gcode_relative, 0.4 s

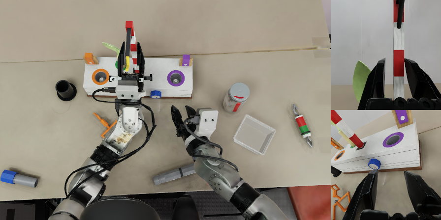R 341 -91 75, 88 36 -31, 18 -86 -47, 38. L 438 29 234, 87 -1 49, -1 -100 0, 28. Camera 79 -54 924, 29 0 -96, 1 -100 0

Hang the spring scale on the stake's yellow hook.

T1 G91 G1 X0.0 Y0.0 Z0.0 A0.0 B0.0 C0.0 S38.6
T2 G91 G1 X0.4 Y0.2 Z-0.1 A0.0 B0.0 C0.1 S29.4
